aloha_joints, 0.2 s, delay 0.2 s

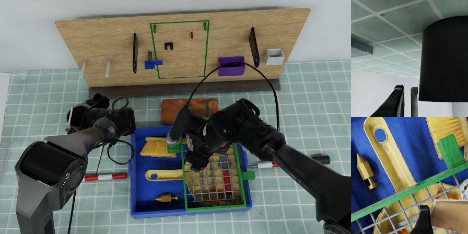R joints 38 98 -73 13 54 -36, 278 -31 143, 9 29 -95, 93 -37 -2, 56. L joints -26 121 -70 66 63 49, 415 306 62, 36 73 -58, -89 45 2, 99. Camera 12 -9 858, 45 3 -89, 0 -100 -4
[-0.460, 2.112, -1.213, 1.145, 1.096, 0.858, 0.99, 0.662, 1.711, -1.274, 0.228, 0.935, -0.631, 0.55]

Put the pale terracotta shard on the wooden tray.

[-0.512, 1.917, -1.211, 0.924, 1.082, 1.051, 0.58, 0.560, 1.994, -1.663, -0.028, 0.985, 0.112, 0.15]
